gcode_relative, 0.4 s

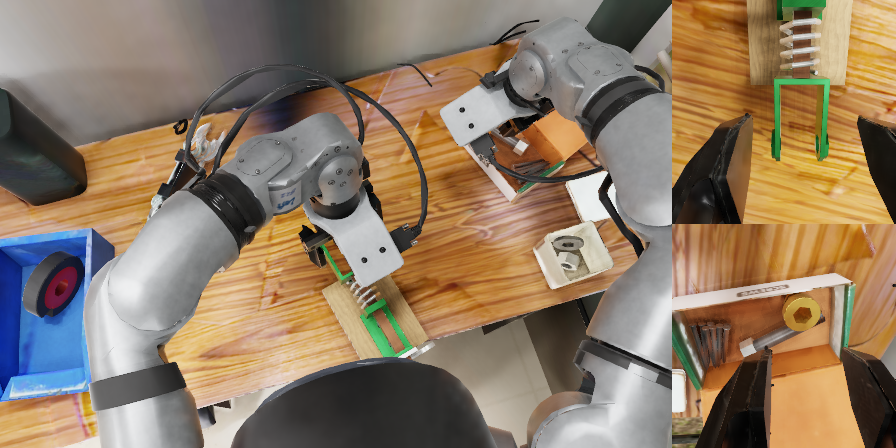R 363 -268 93, 21 -4 -98, 95 23 19, 38. L 248 -42 93, -25 -6 -97, -25 97 0, 58. Camera 87 15 698, 30 -8 -95, -27 -96 0

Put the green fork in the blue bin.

T1 G91 G1 X0.0 Y0.0 Z0.0 A0.0 B0.0 C0.0 S37.3
T2 G91 G1 X-5.5 Y-0.9 Z-19.0 A0.1 B-0.1 C0.0 S59.6
